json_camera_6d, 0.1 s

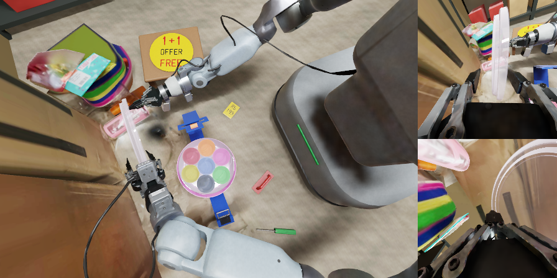R -295 -114 749, -88 46 -10, 43 72 -54, 1. L -219 54 618, -53 -58 63, 85 -37 38, 57. Camera 937, 0 -21 -98
{"right": {"position": [-0.295, -0.114, 0.749], "rotation": [0.178, 0.517, 0.838, 0.435, 0.723, -0.538], "gripper": 0.001}, "left": {"position": [-0.219, 0.054, 0.618], "rotation": [-0.014, -0.730, -0.683, 0.849, -0.369, 0.377], "gripper": 0.057}}

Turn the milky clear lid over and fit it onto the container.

{"right": {"position": [-0.295, -0.114, 0.749], "rotation": [0.178, 0.516, 0.838, 0.434, 0.723, -0.538], "gripper": 0.000}, "left": {"position": [-0.223, 0.050, 0.622], "rotation": [-0.013, -0.732, -0.681, 0.848, -0.369, 0.381], "gripper": 0.058}}
